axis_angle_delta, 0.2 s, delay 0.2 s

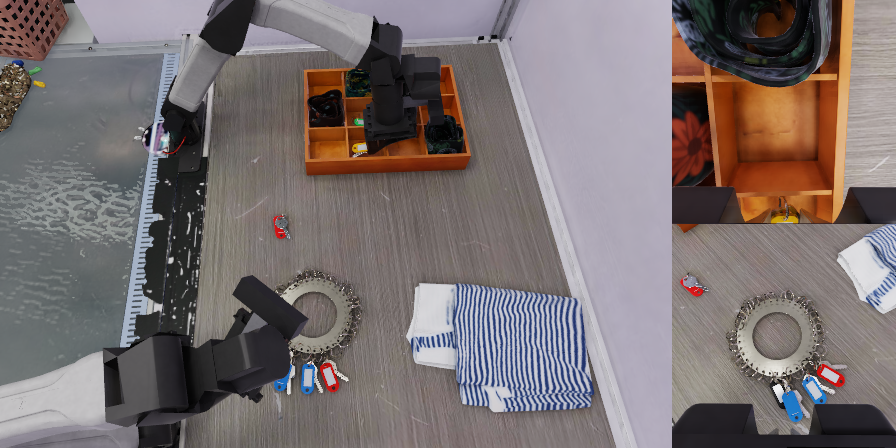R 191 -231 139, 37 42 -83, 74 -67 -1, 10. L 403 217 45, 15 -3 -99, -5 -100 2, 21. Camera 291 -361 832, 3 45 -89, 100 -7 0

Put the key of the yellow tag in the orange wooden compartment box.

right position: 0.0 0.0 0.0; rotation: 0.04 -0.99 0.10 0.1; gripper: 1.2
left position: -0.1 0.3 -1.8; rotation: 0.69 0.70 0.21 2.1; gripper: 0.0
